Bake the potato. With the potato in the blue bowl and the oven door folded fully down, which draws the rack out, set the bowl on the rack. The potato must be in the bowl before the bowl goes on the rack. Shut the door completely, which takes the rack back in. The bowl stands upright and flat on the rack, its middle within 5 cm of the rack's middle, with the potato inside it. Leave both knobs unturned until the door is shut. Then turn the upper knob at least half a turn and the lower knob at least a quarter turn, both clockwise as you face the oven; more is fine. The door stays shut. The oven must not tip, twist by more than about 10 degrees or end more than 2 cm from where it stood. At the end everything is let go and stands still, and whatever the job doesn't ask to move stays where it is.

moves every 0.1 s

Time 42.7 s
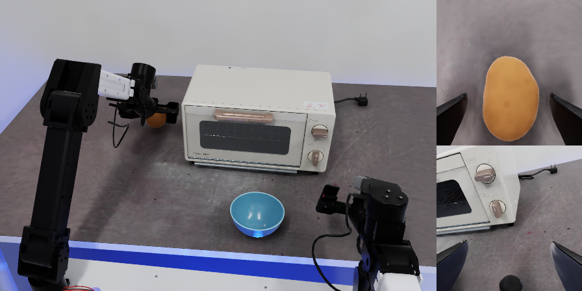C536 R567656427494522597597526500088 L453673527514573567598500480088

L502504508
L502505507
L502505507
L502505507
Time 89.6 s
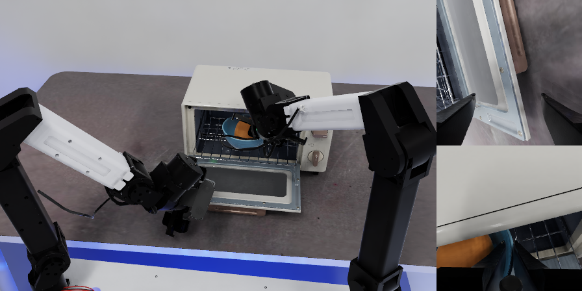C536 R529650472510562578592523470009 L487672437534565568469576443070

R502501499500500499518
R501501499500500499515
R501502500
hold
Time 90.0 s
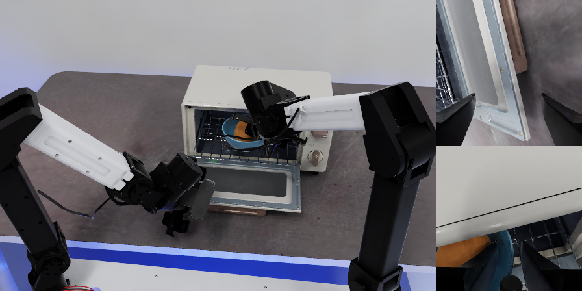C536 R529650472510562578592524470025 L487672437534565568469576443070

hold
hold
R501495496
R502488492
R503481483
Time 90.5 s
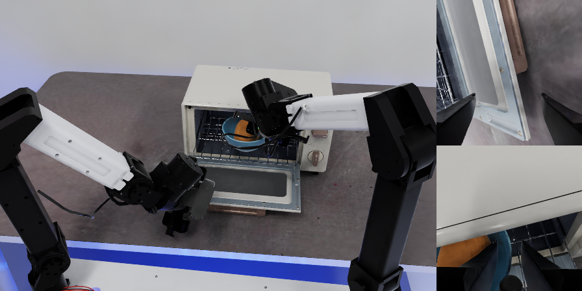C536 R530648471510562578592523470025 L487672437534565568469576443070

R503478477
R505486470
R507495466
R514500467500498496500
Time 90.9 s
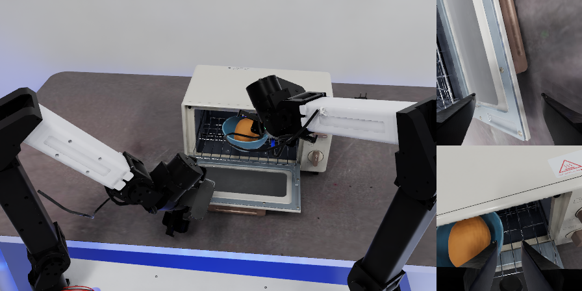C536 R532641461509561579593523471025 L487672437534565568469576443070

R520500470501495493500
R526500477503492489500
R528498482505490487500
R530498486506488485500
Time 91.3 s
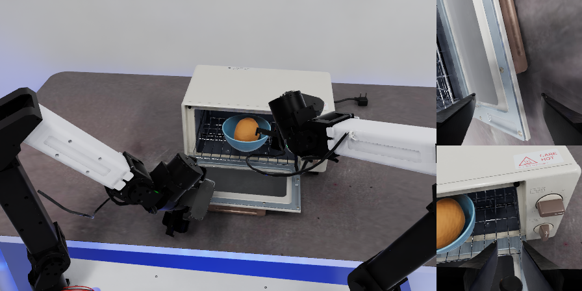C536 R543641450511556582597512480025 L487672437534565568469576443070

R529497487506487485500
R529497488506487485500
R528497488506486485500
R528497488506486485500
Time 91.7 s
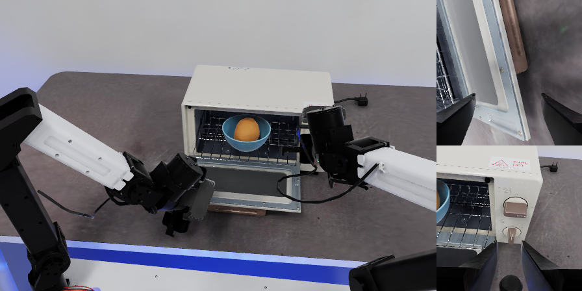C536 R556641445509548587600493493025 L487672437534565568469576443070

R527496488507485485500
R526496488507485485500
R522496489506486486500
R513497492504489490500
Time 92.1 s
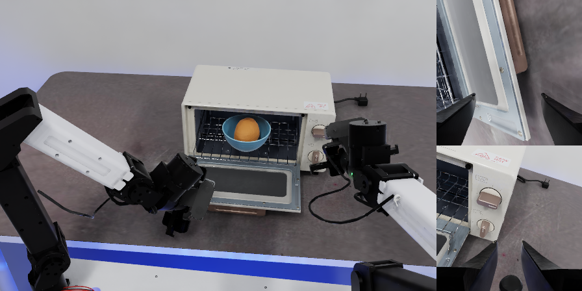C536 R567641441506541591597477504025 L487672437534565568469576443070

R509497493503490492500
R509497494503491493500
R508498494503492494500
R505499495503493495500
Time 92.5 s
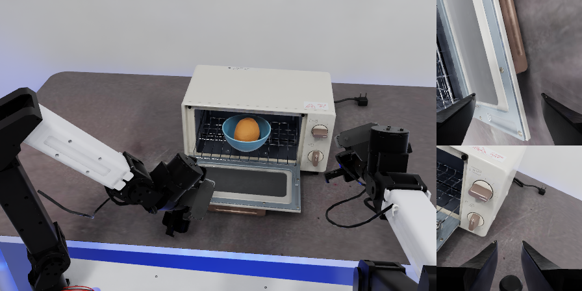C536 R573641438503538592594466511025 L487672437534565568469576443070

R503498496503494496500
R502497497503494497500
R502497497502494497500
R502497497502494497500
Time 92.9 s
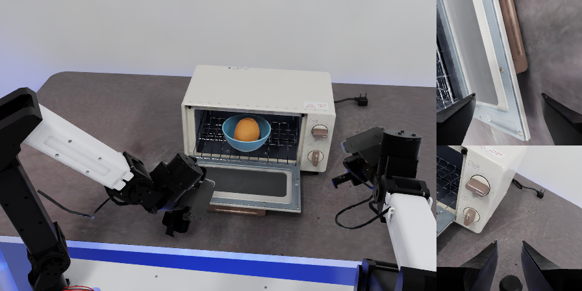C536 R575641437501536593591462514025 L487672437534565568469576443070

R502498496502495497500
R500498497502496499500
R497498499501497500500
R496498500
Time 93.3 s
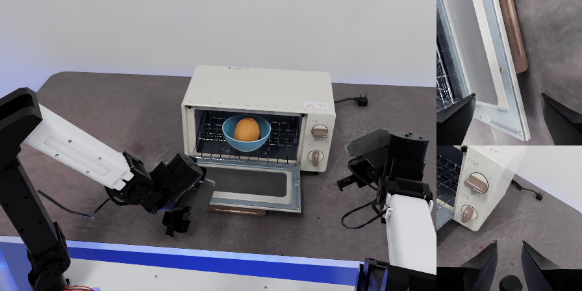C536 R577640436500535594590459516025 L487672437534565568469576443070

R496498500
R496498500
R496498500
R496498500
R497498500
R498499500
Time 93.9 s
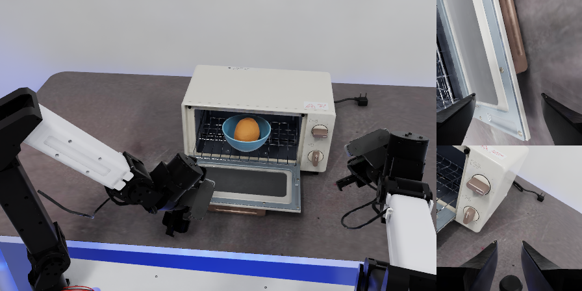C536 R576640436498535594590460517025 L487672437534565568469576443070

hold
hold
hold
R499499499501499500524 L501500509
R499499499501499500524 L502500517
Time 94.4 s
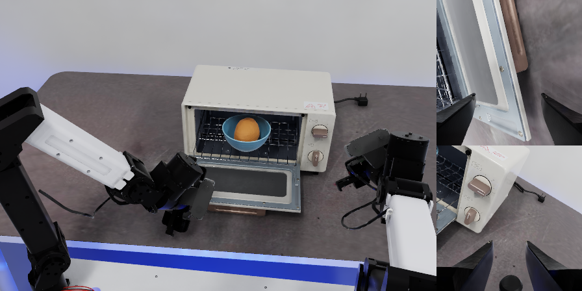C536 R576640436497535594590460517040 L487672439533566568469575442070

R500500500500500500515 L503488519501501499500
L505476516503502498500
L503466510506501497500
L502459507510500495500
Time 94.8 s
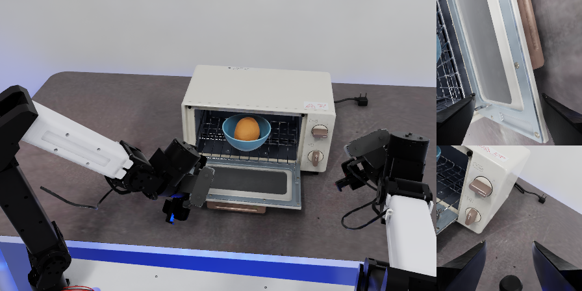C536 R575640436497534594590460518049 L487666442536564567469576444070

L502452511514499493500
L502451514517498492500
L502451519518498491500
L502451523519498490500
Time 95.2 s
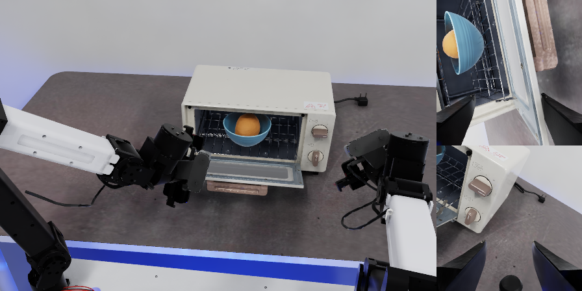C536 R575640436497535594590460517049 L488654445541552575474586455070

R497500502501500495500 L502455526518498490500
R494500505503500490500 L501458528518498491500
R493501508504500484500 L501462531518498491500
R492501509505500480500 L502465533518499491500
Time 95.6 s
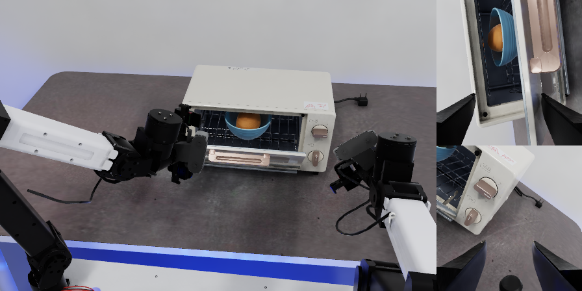C536 R572641438500532595583448518049 L489639456545529585486596475070

R492501510506500478500 L503471535512500493500
R492501510507501477500 L504475536507500496500
R492500510507501477500 L497483519503500498500
R492498510507501477500 L489492500
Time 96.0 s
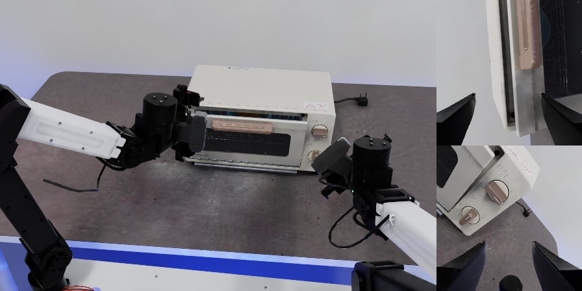C536 R568642441506526596568428515049 L489632466545520587491598483070

R492498510507501477500 L482500482
R491498510507501477500 L478505474
R491497510507501477500 L478505471
R491496510508500477500 L477505472
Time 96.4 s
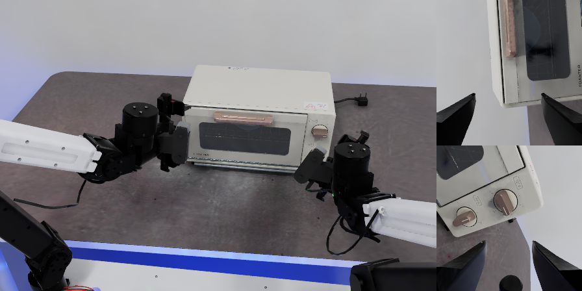C536 R564643446512516598541410510049 L481632455547519586491598484070

R491496510508500477500 L481505479
R490496510508500478500 L485504484
R490496511508500478500 L491503492
R490496512508500478500 L496502498
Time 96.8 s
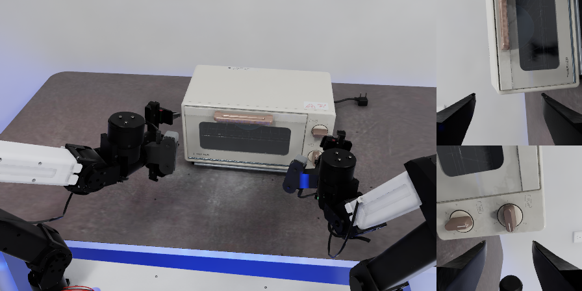C536 R559644450514506599514401504049 L477633450547519586491598484070

R494495516506500483500 L498502501
R498494517505501490500 L498501501
R501494515504501494500
R501498512502500495500
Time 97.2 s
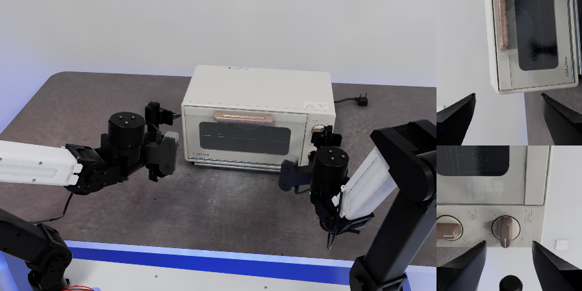C536 R558643456516499599501400499049 L477633450547519586491598484070

R500499509501499497500
R500500508
R501500507
R502500507
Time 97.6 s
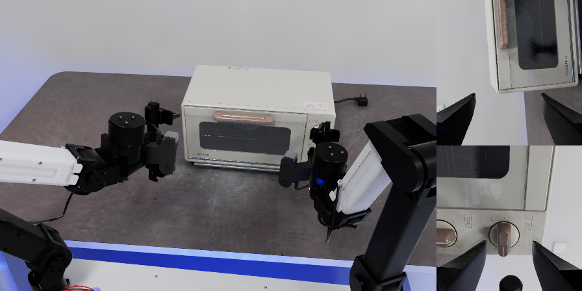C536 R558642459515498599499400498049 L477633450547519586491598483070

R502500507
R502501506
R501501503
hold
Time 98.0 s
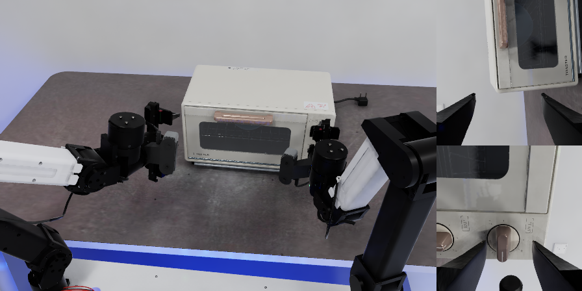C536 R559642462515498599499400498049 L476633450546519587491598483070

hold
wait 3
L505499507
L510498514
L517493523
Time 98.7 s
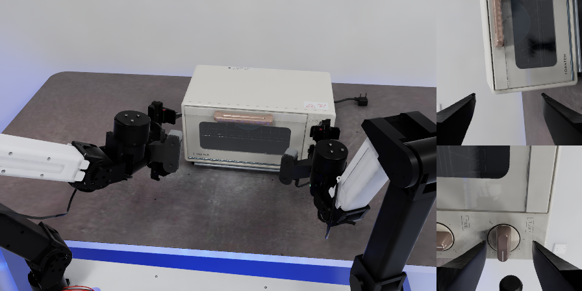C536 R559642462515498599499400498049 L478635454544521587490598482070

L521489527
L524489529
L523490528
L516492518
